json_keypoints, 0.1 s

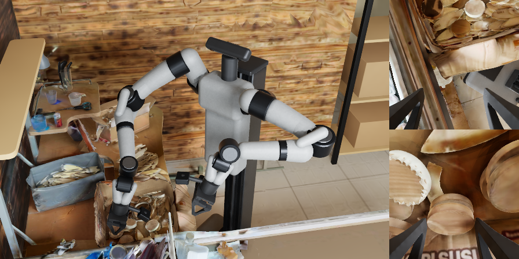R 541 -112 39, 13 -18 -98, 80 61 0, 51. L 401 149 202, 20 -35 -92, -85 -52 1, 64. Base. Camera 1257 848 1267, -64 -53 -56, -64 77 0
{"right": {"points": [524.9, -91.1, 156.3, 512.6, -134.0, 39.4, 569.2, -91.0, 39.2]}, "left": {"points": [376.8, 190.8, 311.7, 364.9, 126.9, 202.4, 436.7, 171.2, 201.2]}, "base": [0.0, 0.0, 0.000]}

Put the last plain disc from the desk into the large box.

{"right": {"points": [525.2, -91.1, 156.4, 508.6, -137.4, 39.4, 574.3, -87.4, 39.4]}, "left": {"points": [376.7, 190.5, 311.7, 364.5, 126.6, 202.4, 436.7, 171.0, 201.2]}}
